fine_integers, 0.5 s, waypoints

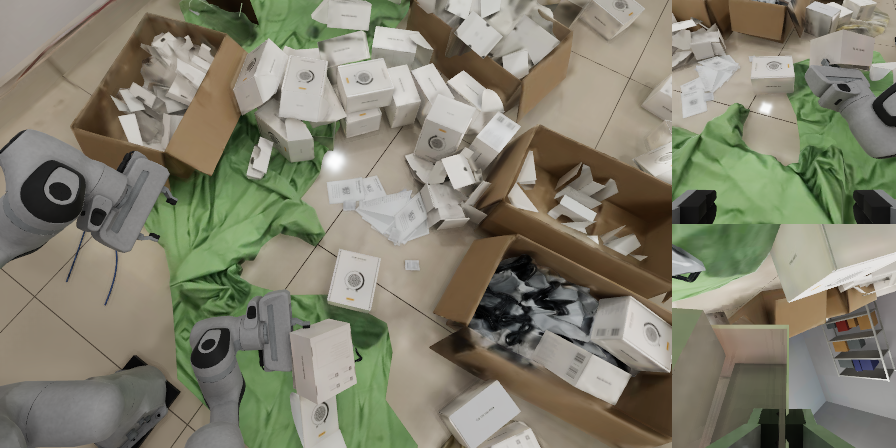R 391 95 158, 60 -79 10, 72 59 36, 3. L 403 484 340, 17 -55 -82, -95 -30 1, 78. Camera 386 12 1092, 28 18 -94, 56 -83 1
39052,9548,15774,8919,11859,-4521,337,40267,48417,34026,21786,-15872,6830,7760

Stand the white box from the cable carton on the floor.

39420,9400,15697,8907,12178,-4562,126,40270,48436,34018,21780,-15872,6827,7766
